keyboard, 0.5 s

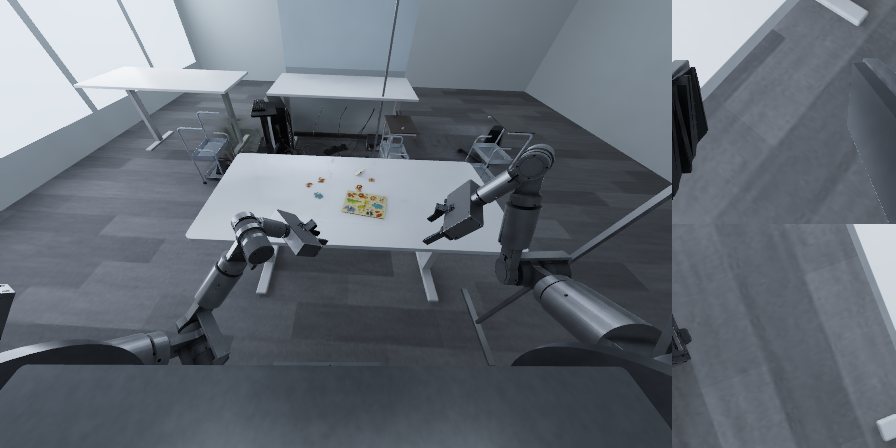R 316 526 461, -39 91 17, 39 0 92, 96. L -41 599 478, 57 71 42, 60 0 -80, 40. Base. Head 0 48. Camera 805, 2 74 67, 100 -2 0

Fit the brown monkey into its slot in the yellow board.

R> f8 L> d1 f7 s1 x1
